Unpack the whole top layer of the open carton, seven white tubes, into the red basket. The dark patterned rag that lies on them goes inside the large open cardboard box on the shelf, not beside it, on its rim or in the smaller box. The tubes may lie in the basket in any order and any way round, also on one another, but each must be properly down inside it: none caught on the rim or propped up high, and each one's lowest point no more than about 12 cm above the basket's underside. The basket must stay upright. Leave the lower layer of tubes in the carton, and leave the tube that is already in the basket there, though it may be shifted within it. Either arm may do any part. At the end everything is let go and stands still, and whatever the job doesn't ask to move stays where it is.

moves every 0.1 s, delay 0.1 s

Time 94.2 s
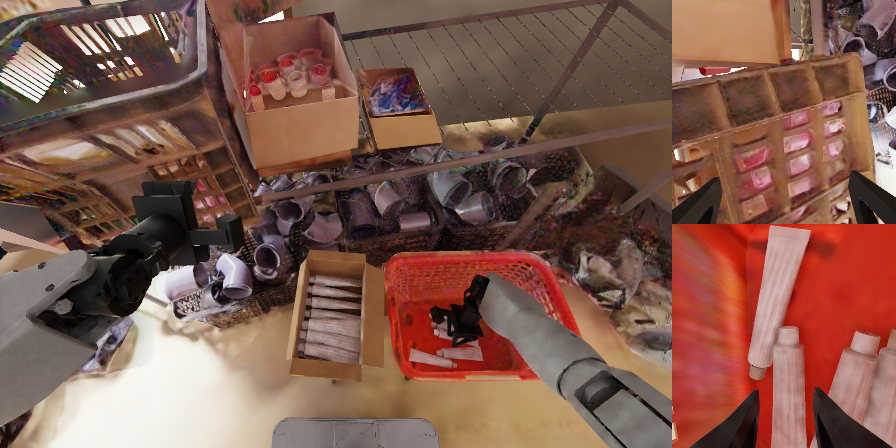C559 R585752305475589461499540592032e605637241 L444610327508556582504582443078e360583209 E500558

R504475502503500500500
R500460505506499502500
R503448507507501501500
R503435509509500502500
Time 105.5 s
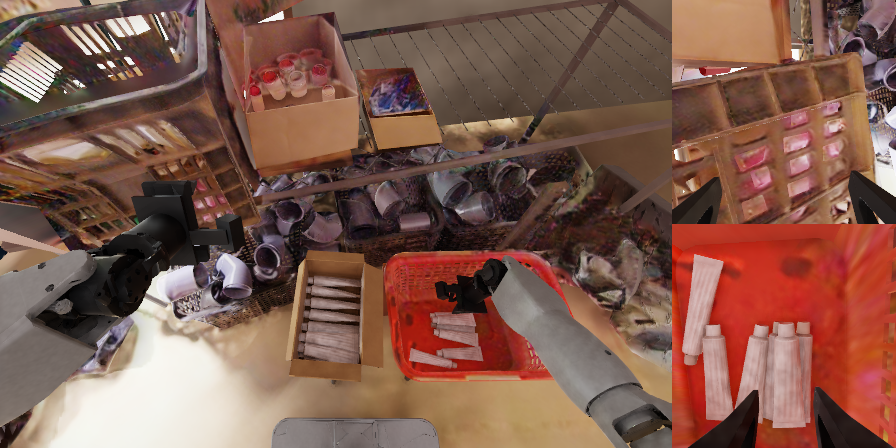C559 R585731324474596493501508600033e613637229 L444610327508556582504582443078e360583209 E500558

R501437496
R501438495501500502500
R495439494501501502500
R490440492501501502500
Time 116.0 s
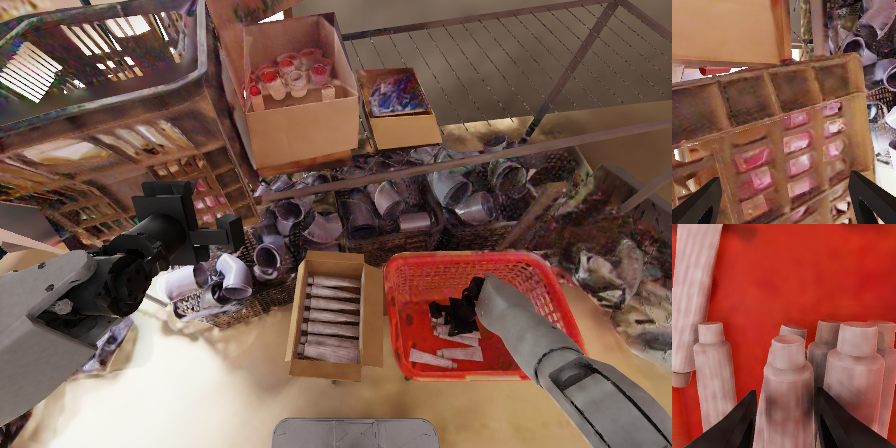C559 R587764314477594475501526597036e594639248 L444610327508556582504582443078e360583209 E500558

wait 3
R500490500
R500479500
R500466500501500501500
R508477496
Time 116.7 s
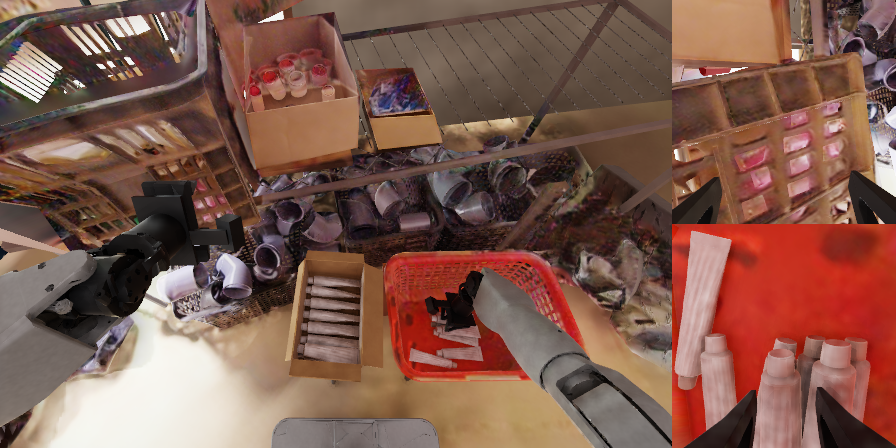C559 R583755317476594476499524597036e598639243 L444610327508556582504582443078e360583209 E500558

R510473494501501500500
R505457497502501501500
R498465498503500502500
R504461499503500501500
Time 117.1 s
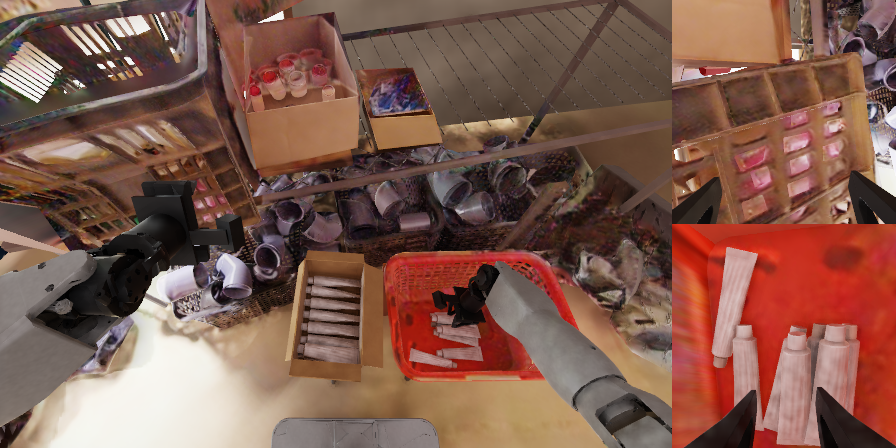C559 R584741317475595480499521598036e609638232 L444610327508556582504582443078e360583209 E500558

R504449498503501501500
R500436499504500503500
R503435500505501502500
R502436499504501502500
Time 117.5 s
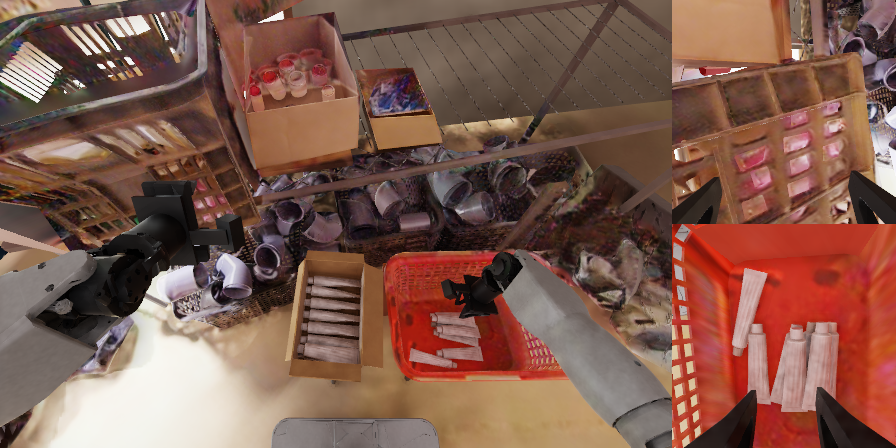C559 R584718318472595486501515599036e619635224 L444610327508556582504582443078e360583209 E500558

R494438495503500502500
R487439494503500503500e527484489
R475442491503501503500e523486491
R471446488502502502500
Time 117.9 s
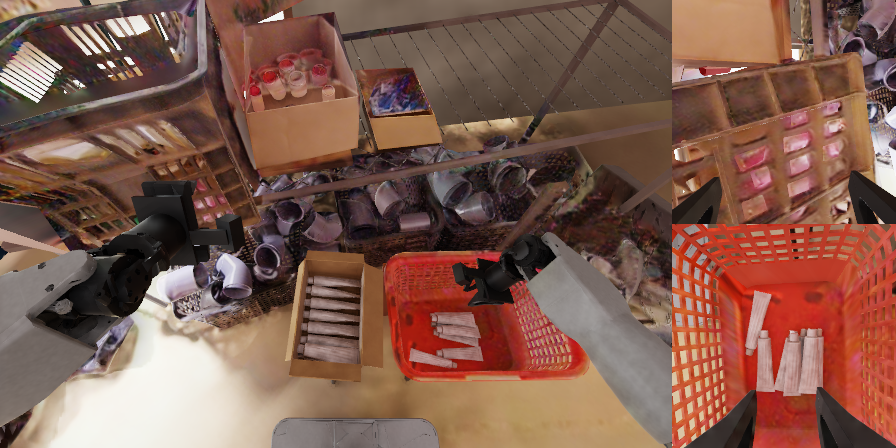C559 R579692317468594491502510599036e628630219 L444610327508556582504582443078e360583209 E500558

R459457483500503503500
R448466479499503504500
R440477476497503504500e495504502
R437484475497503504500e491507505
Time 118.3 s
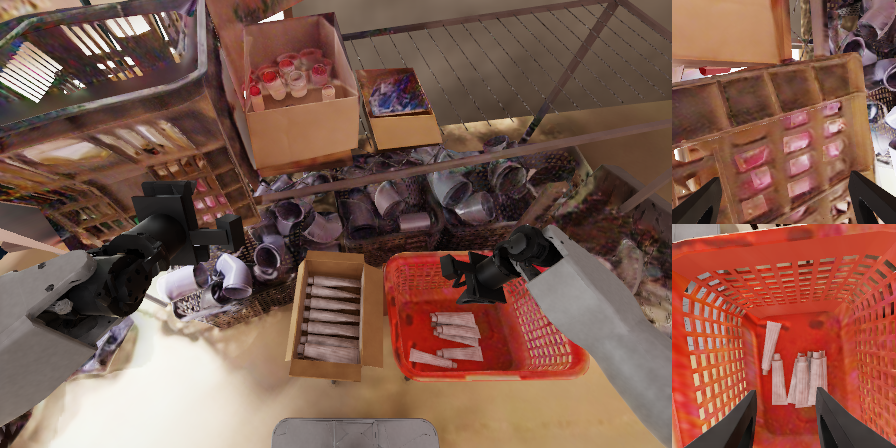C559 R560678309464593492507511599036e628630218 L444610327508556582504582443078e360583209 E500558

R439488478497503503500
R441488484498504503500
R435490481497503504500
R434491477497503504500
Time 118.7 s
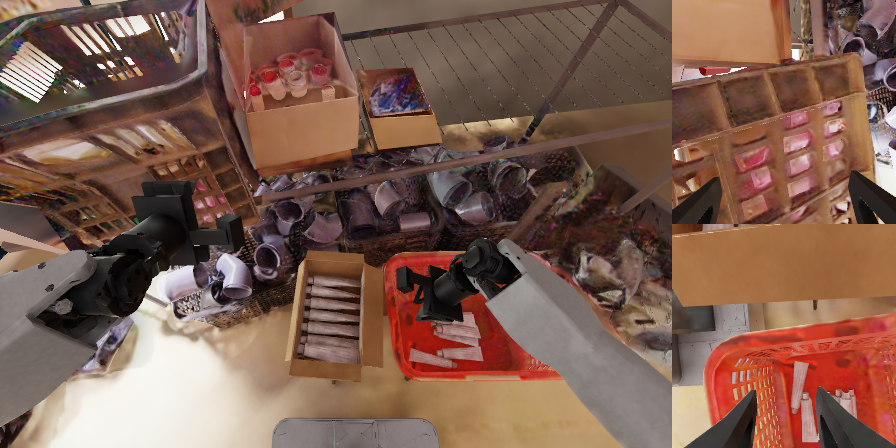C559 R536675300461591489512517598036e620635218 L444610327508556582504582443078e360583209 E500558

R435491478497504504500
R436490480497504504500
R438495481497504503500
R431500477496505504500e407531463
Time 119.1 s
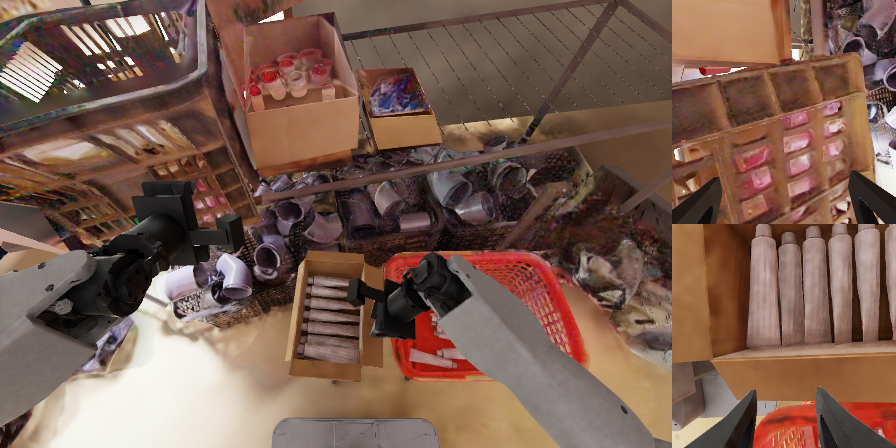C559 R516672295458590490516518597036e604642217 L444610327508556582504582443078e360583209 E500558

R427518472494504504500e411525462
R425531474494503504500e414520463
R437543482495502503500e423514467
R448550487497501503500e433509470
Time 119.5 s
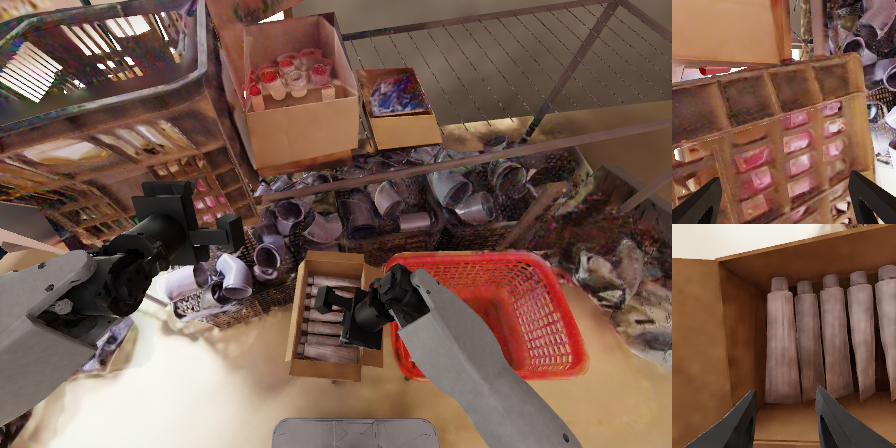C559 R499678290456589488518522596036e584648208 L444610327508556582504582443078e360583209 E500558

R464544491498501502500e448505475
R479533492497501501500e464502481
R492515496
R500504500
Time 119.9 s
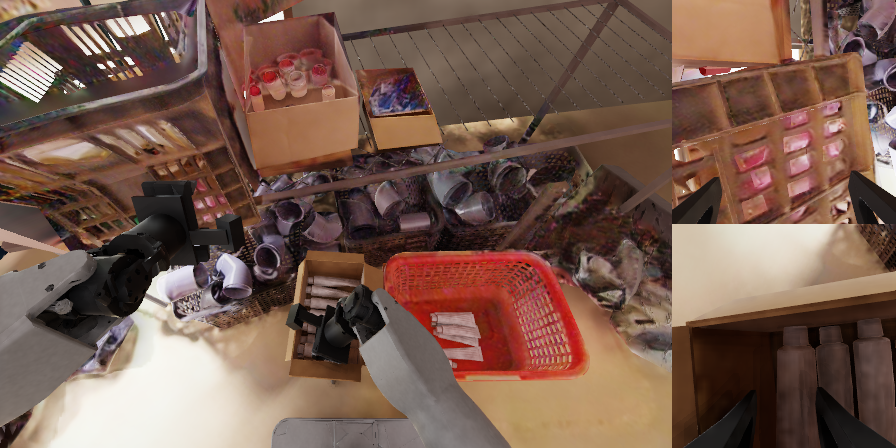C559 R488691287454588486518525595036e569650201 L444610327508556582504582443078e360583209 E500558

hold
hold
hold
R501506501500498500500
R501512501500496500500
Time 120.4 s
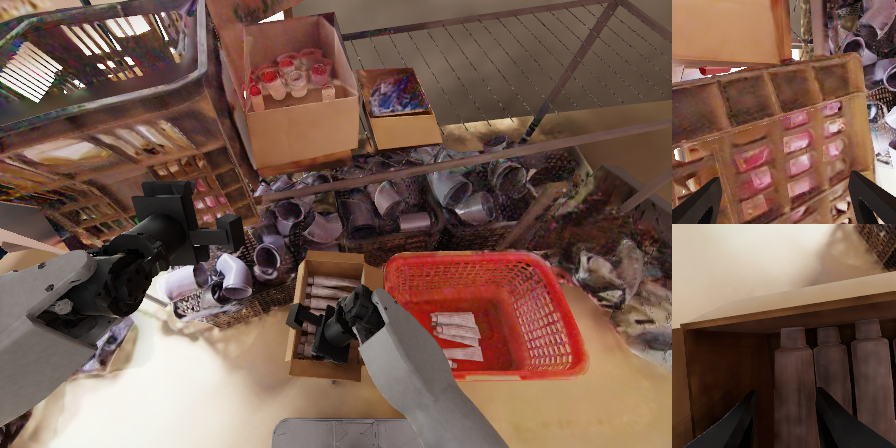C559 R488691287454588486517524595036e568650201 L444610327508556582504582443078e360583209 E500558

R500516502502497500500
R499515504505499499500e490500491
R499510501503500500500e497501494 Le500500501
R496508499505500500500
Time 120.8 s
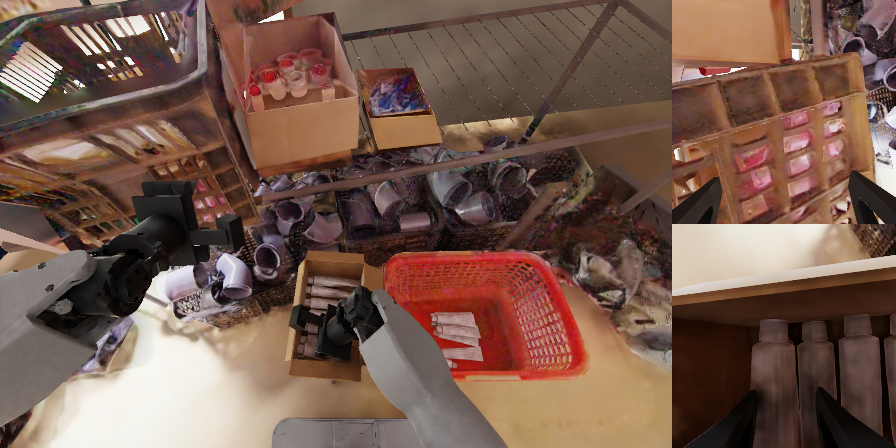C559 R489696289455589489515520597036e567650201 L444610327508556582504582443078e360583209 E500558

R498506499505500499500e504501496 Le500500501
R502508501507500498500
R503508502505500498500e509501498 Le500501501
R503509504507501498500
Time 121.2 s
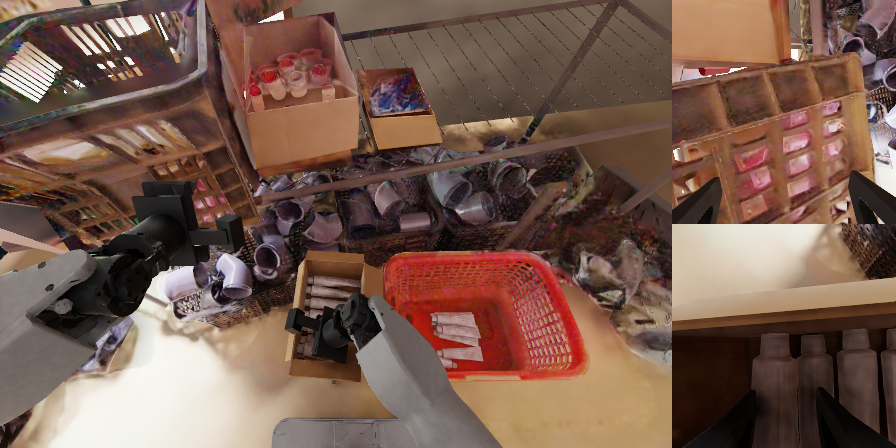C559 R487696289454589495514513598036e568649199 L444610327508557582504582443078e360582209 E500558

R505509505505501498500e508501498 Le500501501
R506510506508501497500
R507510505506501497500
R507511504504501497500
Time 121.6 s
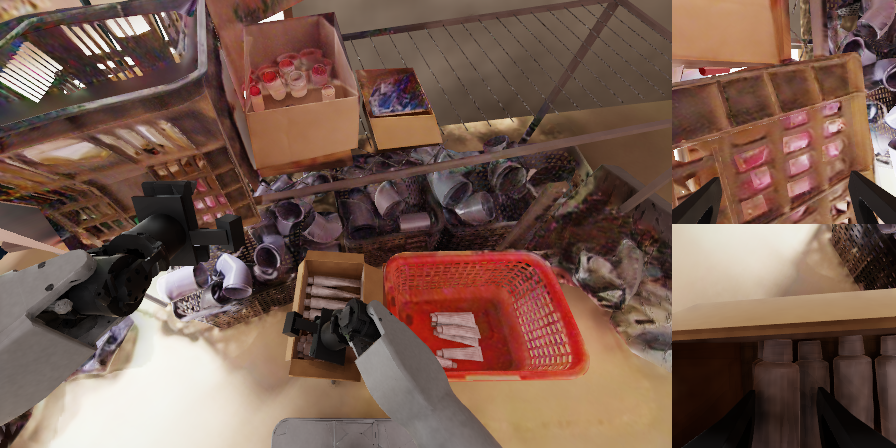C559 R486696290454589501514506599037e569649198 L444610327508557582504582443078e360582209 E500558

R507511503502502497473
R507510503502502497473
R508511506503502496485
R510514504502502496495
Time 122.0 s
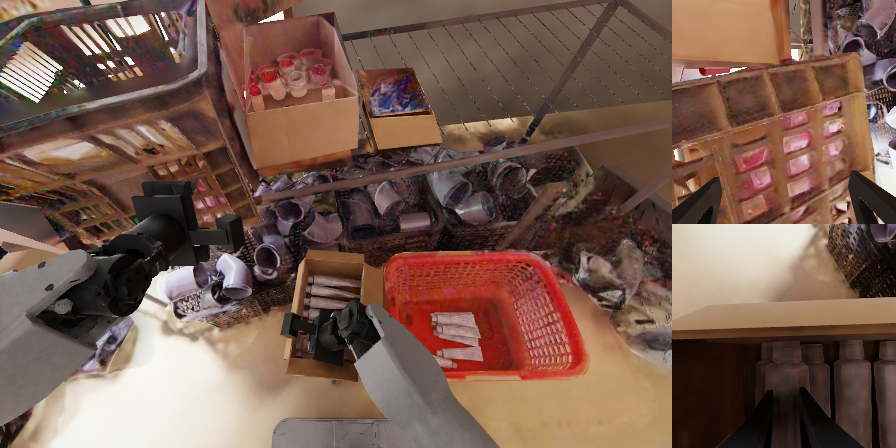C559 R485695290453588501513506599014e569649198 L444610327508556582504582443078e360582209 E500558

R510514504501502496500
R510515504501502496500
R510514504502502496500
R510506504502502496506
R510497504501502496500
R510484504501502496500
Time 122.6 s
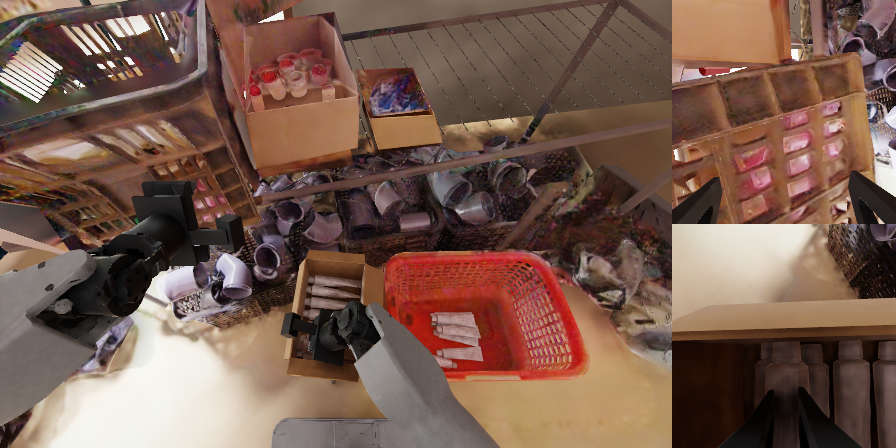C559 R486694290455589501514506599011e570649198 L444610327508556582504582443078e360582209 E500558

R507472503
R502464502e495501500
R499464503e488501498
R496471502
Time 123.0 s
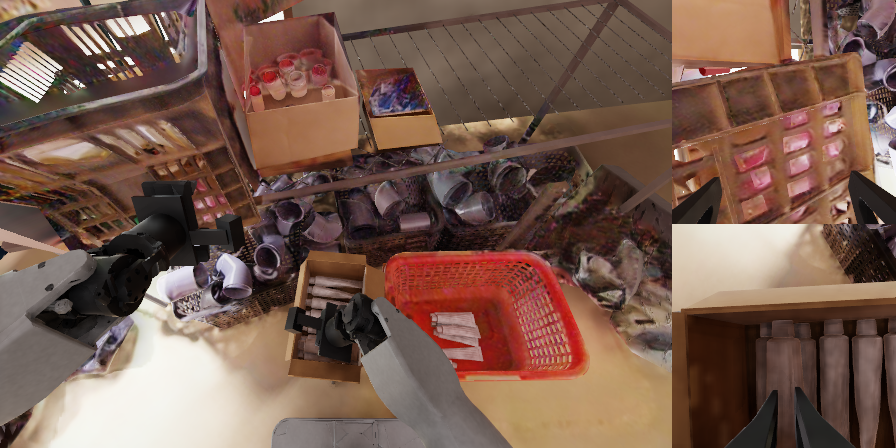C559 R491683292459591504516503599010e571649199 L444610327508556582504582443078e360582209 E500558

R495479497
R499490499
R501497501
hold
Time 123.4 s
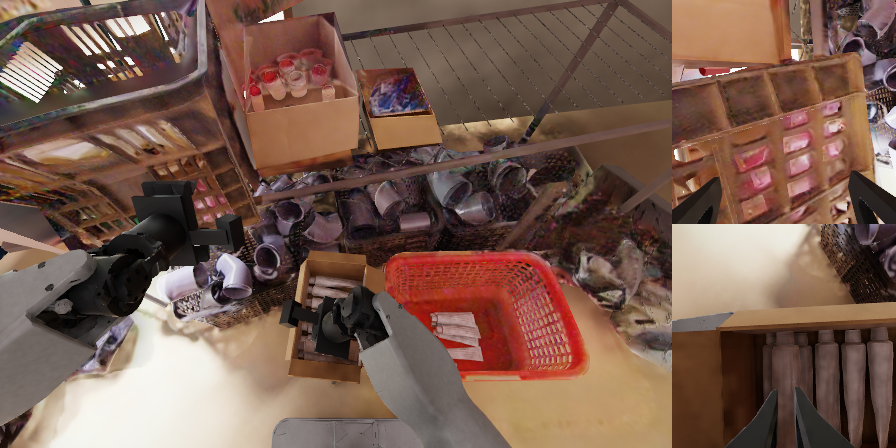C559 R489677290457590503515504599010e569649199 L444610327508556582504582443078e360582209 E500558

hold
hold
R502511500498499500511
R502521499496498500511
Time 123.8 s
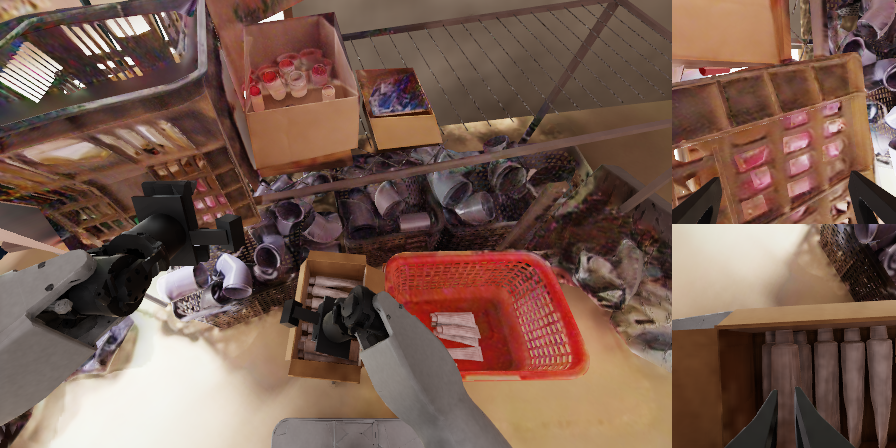C559 R489678290457590502515505599014e569649200 L444610327508556582504582443078e360582209 E500558

R503530499494498500519e487501495
R503532500494498501514e485501495
R498525498496499501509
R494514493e500501499 Le500500501
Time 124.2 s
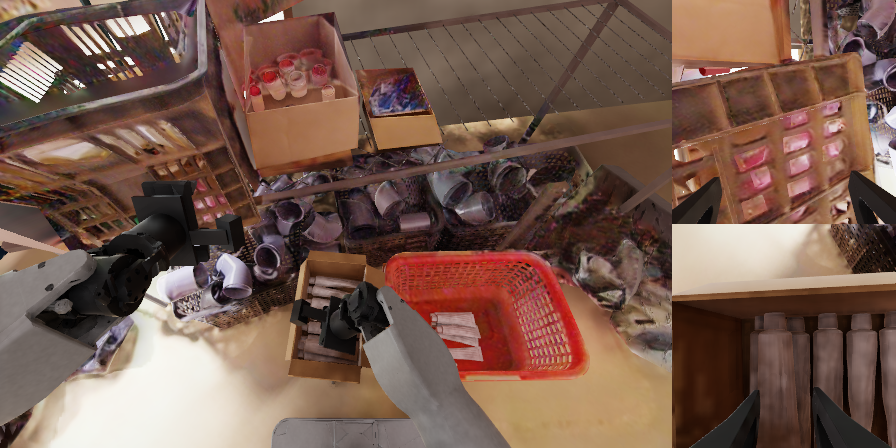C559 R491689291457590495512512599033e567649200 L444610327508556582504582443078e360582209 E500558

R498512496
R499507499
R501505500
R501502500
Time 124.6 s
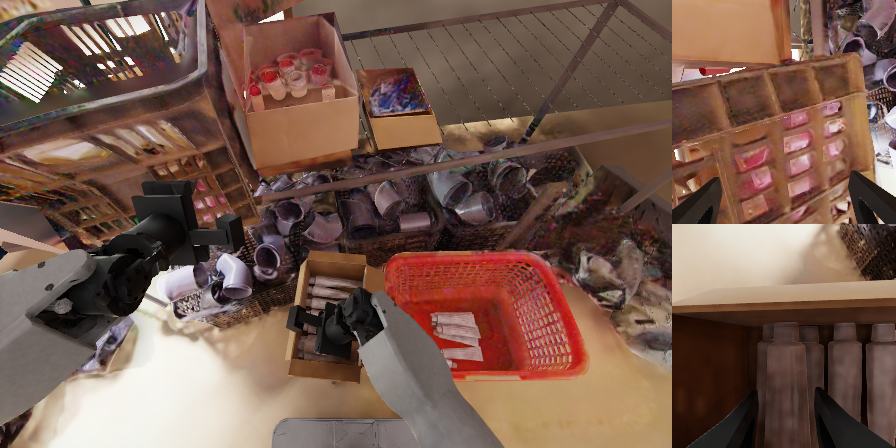C559 R489691290457590494512512599034e567649199 L444610327508556582504582443078e360582209 E500558

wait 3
R498506500501499501500
R499506500e504501501 Le500500501
R498510498500499500500
R498513499502499499500
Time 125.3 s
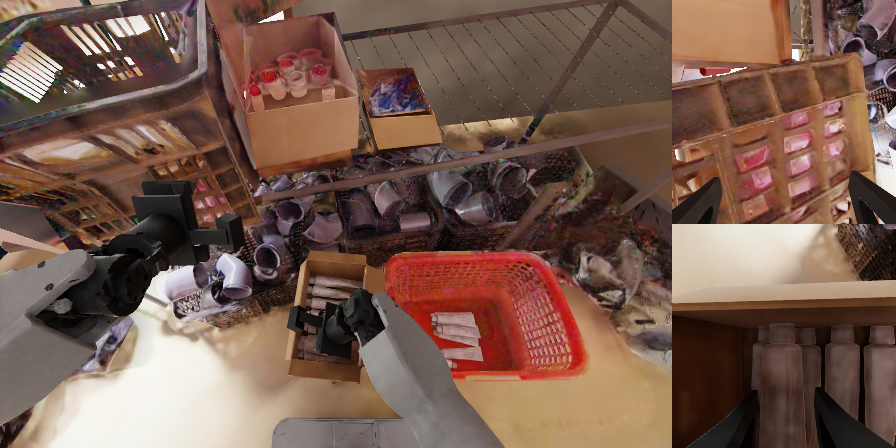C559 R490693290456590495511511599034e567649199 L444610327508556582504582443078e360582209 E500558

R497510499e502501501 Le500501501
R496509499
R498507499e504501503 Le500501501
R500509500501500499500
